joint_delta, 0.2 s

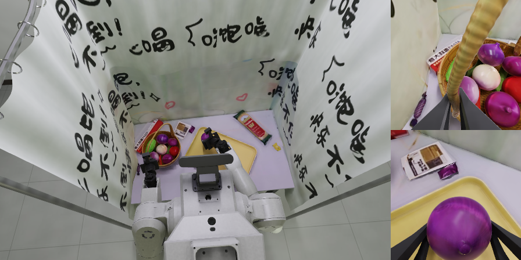R joints 0 -14 20 101 -3 -46 14, 569 -69 71, 65 38 -66, 52 -86 1, 75. L joints -31 9 6 -128 18 36 -16, 428 311 151, 85 17 -50, 20 -98 0, 11. Camera -118 45 1492, 47 -3 -88, -8 -100 -2

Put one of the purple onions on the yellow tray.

R501497499494489498491459 L500500500500500500500495
